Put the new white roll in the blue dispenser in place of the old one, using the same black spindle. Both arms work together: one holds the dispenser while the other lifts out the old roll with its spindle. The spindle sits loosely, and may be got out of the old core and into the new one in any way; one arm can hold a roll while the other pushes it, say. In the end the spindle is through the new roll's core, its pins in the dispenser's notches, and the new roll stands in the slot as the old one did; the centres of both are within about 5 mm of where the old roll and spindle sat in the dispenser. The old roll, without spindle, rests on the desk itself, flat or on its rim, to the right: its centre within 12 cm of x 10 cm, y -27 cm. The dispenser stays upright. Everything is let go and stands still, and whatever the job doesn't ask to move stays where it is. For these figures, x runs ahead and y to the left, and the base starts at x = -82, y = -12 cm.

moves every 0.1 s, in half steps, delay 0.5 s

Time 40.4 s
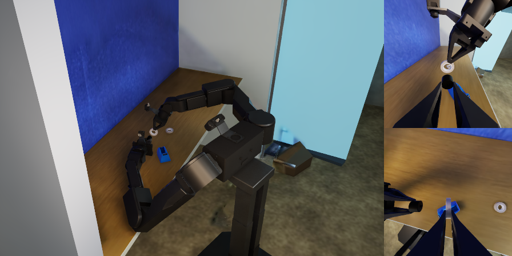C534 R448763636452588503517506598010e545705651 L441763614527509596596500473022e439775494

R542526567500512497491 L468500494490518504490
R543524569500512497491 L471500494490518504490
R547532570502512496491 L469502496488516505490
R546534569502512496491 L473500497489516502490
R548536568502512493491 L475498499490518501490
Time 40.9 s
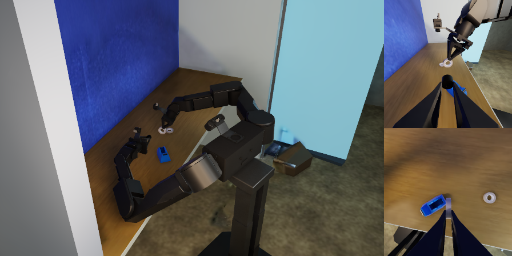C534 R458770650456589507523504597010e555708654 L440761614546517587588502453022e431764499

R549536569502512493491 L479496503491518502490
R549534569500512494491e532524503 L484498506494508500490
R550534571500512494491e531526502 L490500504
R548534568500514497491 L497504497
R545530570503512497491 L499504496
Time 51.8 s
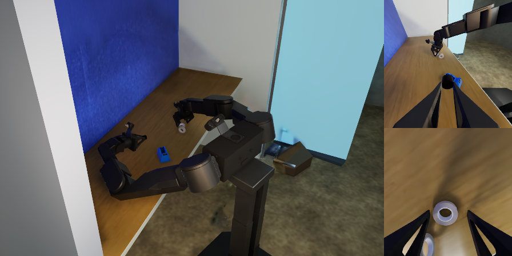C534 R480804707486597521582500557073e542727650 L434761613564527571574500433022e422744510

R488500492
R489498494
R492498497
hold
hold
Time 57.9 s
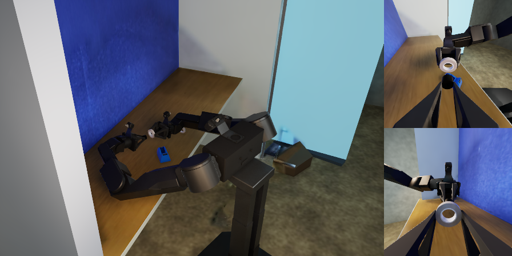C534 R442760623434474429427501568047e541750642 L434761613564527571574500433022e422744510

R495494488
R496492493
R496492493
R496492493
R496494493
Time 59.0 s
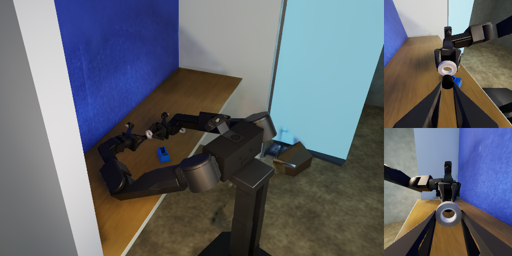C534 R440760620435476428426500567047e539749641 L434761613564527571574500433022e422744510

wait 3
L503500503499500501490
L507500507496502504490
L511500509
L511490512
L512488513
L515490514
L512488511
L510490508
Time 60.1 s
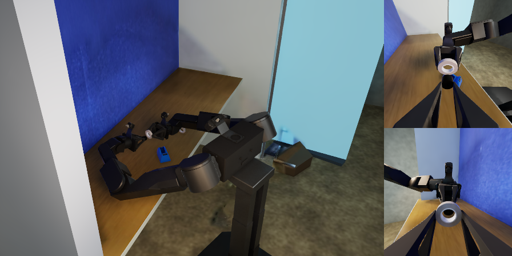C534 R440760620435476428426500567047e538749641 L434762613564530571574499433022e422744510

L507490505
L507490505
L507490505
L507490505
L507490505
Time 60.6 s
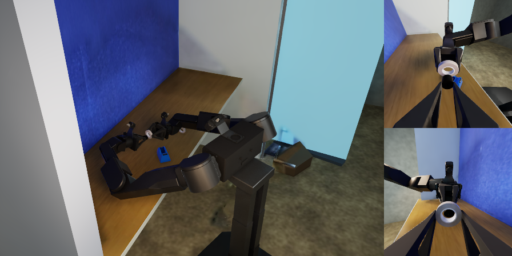C534 R440760620435476428426500567047e538749641 L435762614564530571575499433022e422744511

L506494503
L504496502
hold
hold
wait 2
L504498502
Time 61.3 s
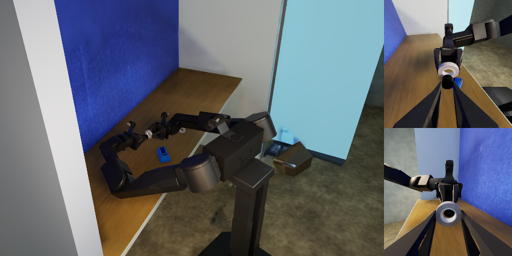C534 R440760620435476428426500567047e538749641 L435761615564530571574499433022e422744512

L507496505
L511496506
L514496506
L511496506
L511498506
L510500508
L511498506
L511500506
L511498506
L512500505
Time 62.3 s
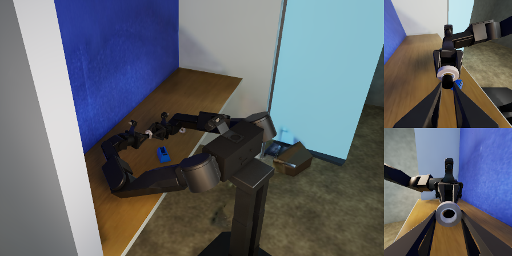C534 R440760620435476428426500567047e538749641 L437761617564530571574499433022e423744513

L512500505
L511498503
L510500505
L511500503
L511498503
L512498505
L512496505
L512494505
L514494506
L514492506
L514490506
L514488506
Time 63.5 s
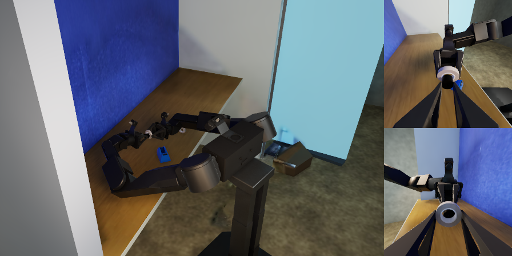C534 R440760620435476428426499567047e538749641 L437761617563531571575499434022e423744513

R500498497 L517486507
R499498496 L517486507
R500498494 L515484505
R499498493 L515484505506504497490
R499498493 L517484507507504496490
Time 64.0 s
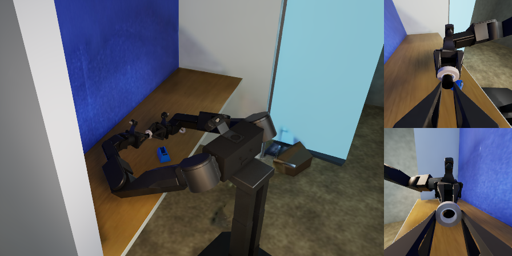C534 R440760620435476428426500568047e539749642 L437761617563531571575499434022e423744513

R499496493 L511492506510502493490
L504498502512500492490
L503498503512500486490
R499506499 L503504503511500485490
R499504499 L501506504509498486490
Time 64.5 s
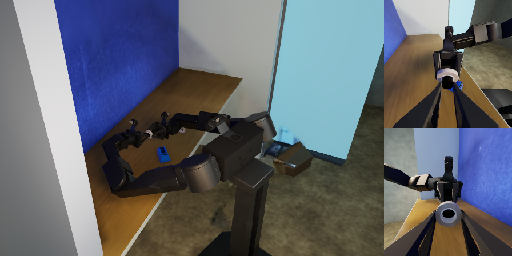C534 R440760620435476428426499567047e539749642 L439759618564529571574499433022e423744514

R499506499 L500508503509498486490
R499504499 L501508501511498488490
L501508504511498488490
L503508503509500486490e507510505
L504510504508500488490e505506506
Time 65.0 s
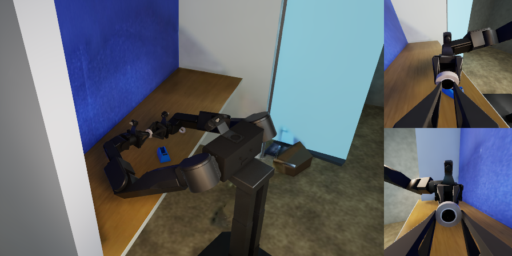C534 R440759620435475428426499567047e539748642 L440759619566518573574501433022e425748515

L504512502502500493490
L503510500
L504508502
L503508503
L503508503
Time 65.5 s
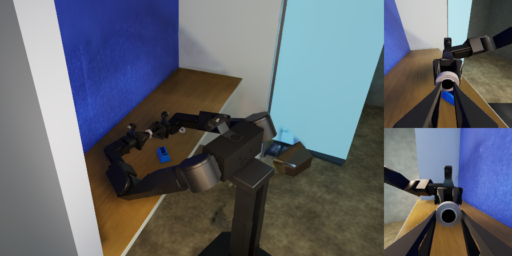C534 R440759620435476428426499567047e539749642 L440759619567505574574501433022e426751515

L503508503
L503508503
L504508502
L504508502499500499518
L503508500499500499518
L503508500499500499516
L507508499
L506508500
L506508500
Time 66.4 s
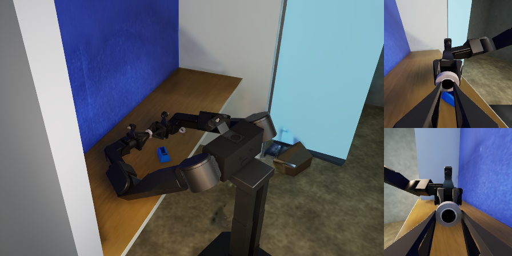C534 R440759620435476428426499567047e539749642 L440759619567505574574501433023e426751515

L504508499
L498506491
L490506482
L480506478496498498500
L470506473494494500500
L472506474488484505500
R504502504 L473504473481476509500
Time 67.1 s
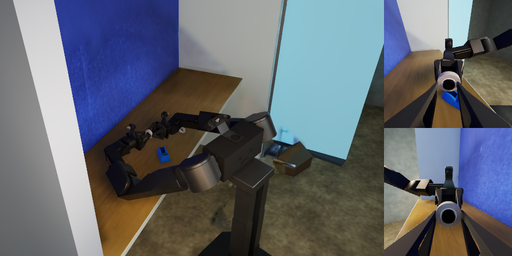C534 R440759620435476428426499567047e538749642 L440759619567504574574501433037e426751515

R504506510501512499490 L486508467477476516500
R503508516501524499490 L493504471477476516500
R516508515499526501490 L503494473480478513500
R517506522499526501490 L500492476478476512500
R515498516500524503490e554524503 L498494474477476513500
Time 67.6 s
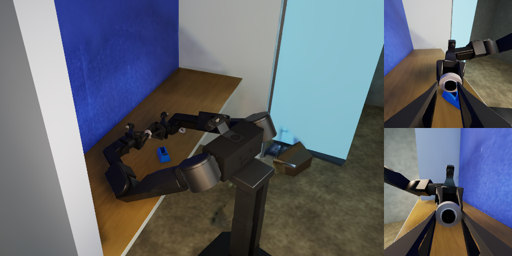C534 R439759619435475428426499567047e540750641 L437758618560510579580496440039e425751510

R511492515500524503490 L498494474477474513500
R514498512501524501490 L498494474477474513500
R512500513500526503490 L500494473478476514500
R514500512498524504490 L498494480477474513500
R513496515500524503490 L498488483477474510500
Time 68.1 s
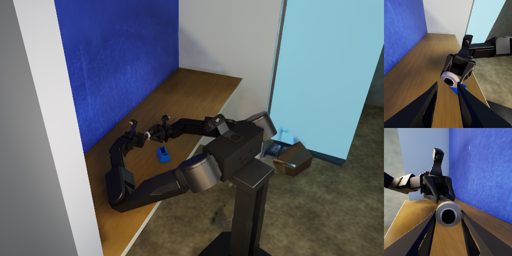C534 R437763621420476445443500582047e548758640 L435758616537535586593495463039e423750500

R512496519501526501490 L509480495478476509500
R513496518501526504490 L517472507480476507500
R512496511501514501490 L530470516480480505500
R510496505 L529474514479480503500
R506488513 L512478508488486505500
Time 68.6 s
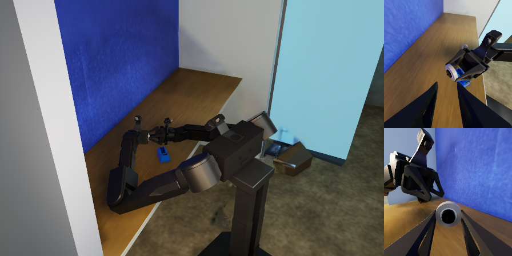C534 R437765623409477465463500593047e556765638 L434759613511558581599496489039e422749500

R506490516 L508480506490488504500
R506490516 L499490501486482502500
R506490516 L505484509489486502500e493448534
R505490514 L500486506491490502500e488444522
R502494509 L486490502491490508500
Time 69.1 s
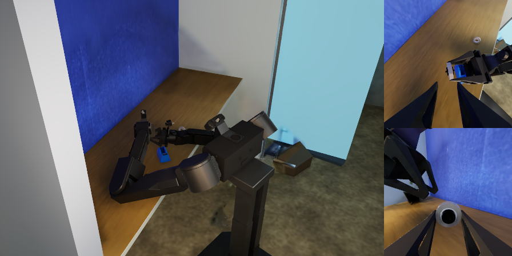C534 R438766623406477474473500596047e560769635 L440756616496572569600498509039e423745511

R503496503 L484500503491486502500
L492506510490488501500
L485502508491488502500e493454517
L474496502497490503500e489454502
L466492495498492507500
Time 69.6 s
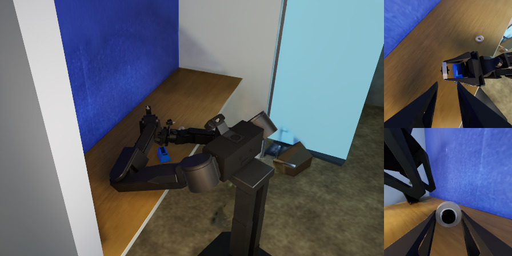C534 R439765625406477475474500597047e561769636 L442754617488579560598500519039e423738520

L468500491500492503500
L468500491499492501500
L468500491499492501500
L468500491499492501500
L472500493499494501500
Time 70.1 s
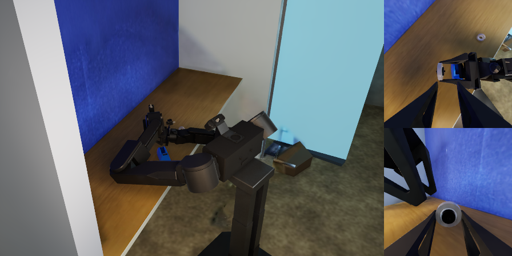C534 R439765625406476475474500597047e561769636 L446755620487582556598501522039e423732524

L480498496
L492496500
L497494500
L497496500
hold
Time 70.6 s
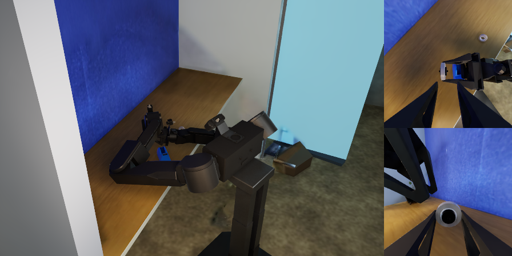C534 R439765625406476475474500597047e561769636 L443756619485582555597501524039e423732524

hold
hold
L498506504
L495512510
L497516511
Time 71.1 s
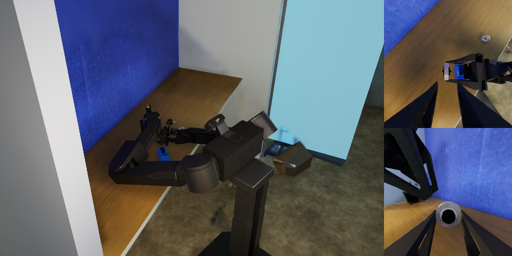C534 R439765625406476475474500597047e561769636 L442755619485582555597501525039e422732523

L501522513e501488507
L505524512e500484508
L502518509
L501508510
L504510510
L504514510
L508516509
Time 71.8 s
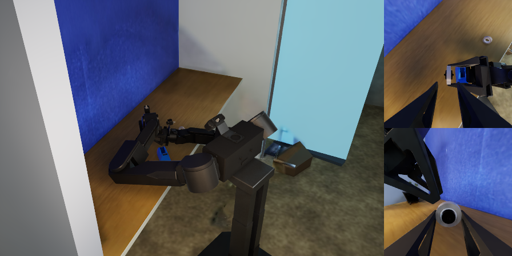C534 R439765625406476475474500597047e561769636 L441759621484582555597502525039e422731523

L512514508e504494510
L517510506e504494510
L515504505
L512498505
L514498506
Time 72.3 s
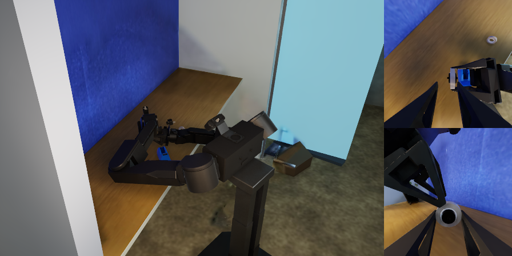C534 R439765625406476475474500597047e561769636 L437760623482581555596503527039e422730524

L512498505
L512498505
L508498503
L504498502
hold
hold
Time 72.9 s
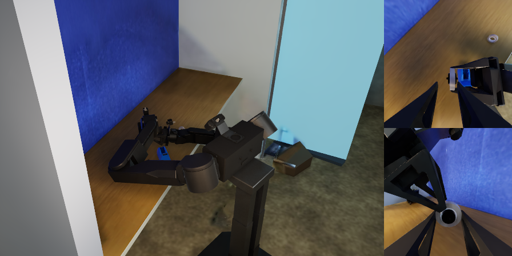C534 R439765625406476475474500597047e561769636 L439762623484582555597502526039e422730524

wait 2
L503500500500500500461
L500500500500500500461
L503500500500500500476
L494498497500498500490
L496500498500500500490
L496498498501500501490
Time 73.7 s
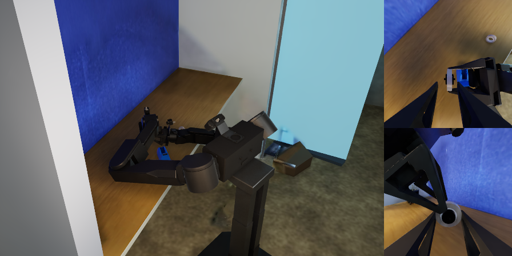C534 R439765625406476475474500597047e561769636 L439762623484582555597502526024e423730525

R499498499499500501526
R500498500500500500526
R497498500500500500523
R499498499500500500506
hold
hold
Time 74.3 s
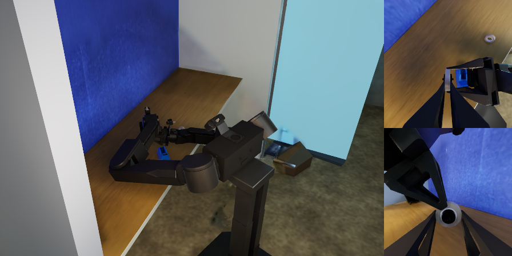C534 R439765625406476475474499597047e561769636 L440762624485582555597501525010e423730526

hold
R515504505
R532508509
R546512515
R553522517
R559518514500502494500
R564510515500504492500
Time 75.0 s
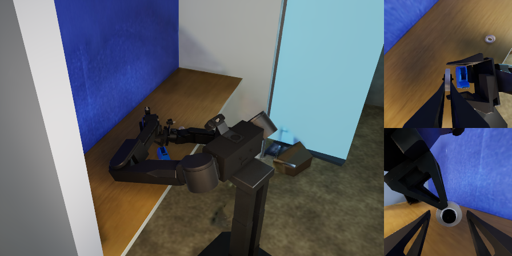C534 R439765625406476475474499597071e563769636 L440761624484582555597502525010e423730525

R574504519501506489500
R578502518502508485500 Le499486501
R562500509503506489500 Le499486501
R561496505502504490500 L512512508499498501490
R565498509501506486500 L530522521503496500490
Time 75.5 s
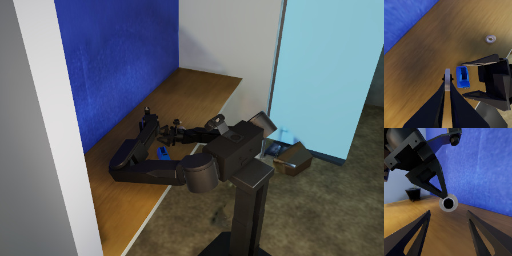C534 R451767629405478476475499597071e573768637 L440761624484582555597502525010e423729525

R562500512503504489500 L540532520
R563500513503504489500e565478495 L554548521497500494490
R566500513501506486500e568474492 L548554521496496496490
R562502509501506489500 L543548521496498496490
R562500512504506486500 L537548520497496497490
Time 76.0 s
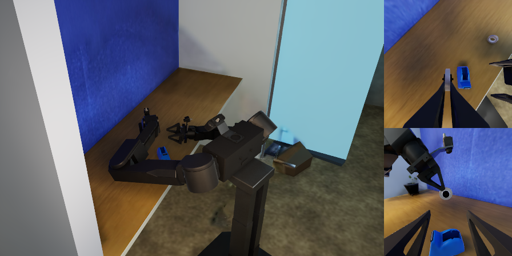C534 R465767633402489482481500598071e588764638 L439763624482581555596502528010e423729526

R563498510501506486500 L529550520497494497490
R562500509502504487500 L533550516496496496490
R552502510503504489500 L524542511496498496490
R541502506502504490500 L514532506
R539504505500504492500 L505530506
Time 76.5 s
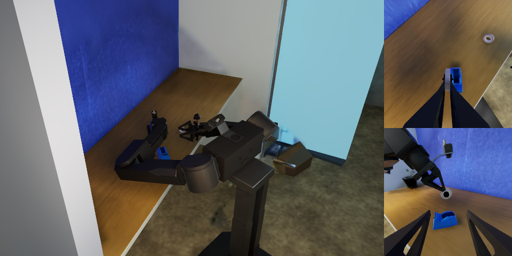C534 R481767637401501488488500599071e605756638 L449770629481581556595501530010e428734533

R534502504500504492500 L510530505
R528504501499502493500 L513528505
R523500501500502494500 L511524503499498499490
R515504502 L508520503
R510502499 L510526502
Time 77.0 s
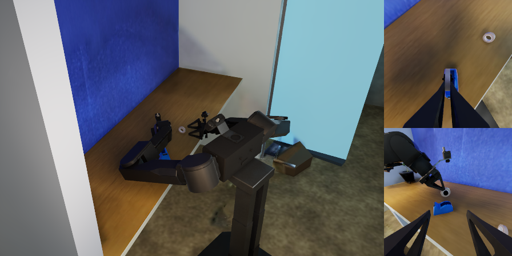C534 R493767640401510492492499600071e615747638 L452776631481581555595500531010e431738537

R504504499 L508528503
R504504499 L508532503
R504502499 L507532502
R504502499 L508526503
R504502499 L508520503
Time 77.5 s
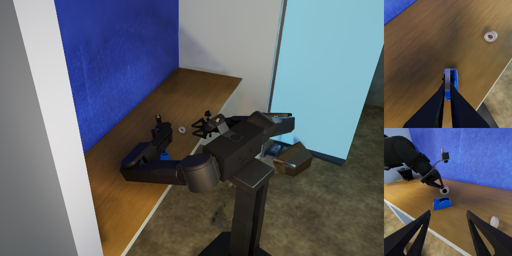C534 R497767641401513494494499600071e619743637 L453778631481581556595500532010e431740537

L508516503
L508516503
L508516503
L507512502
L503506500
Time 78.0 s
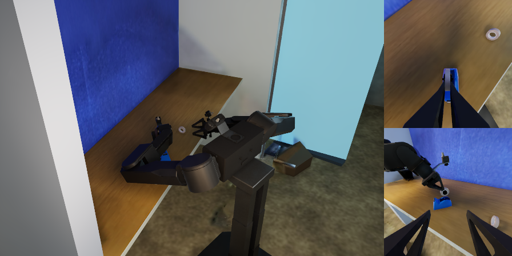C534 R497768641401514494494499600071e619743637 L453781631481581555595500532010e432741537

hold
hold
hold
hold
hold
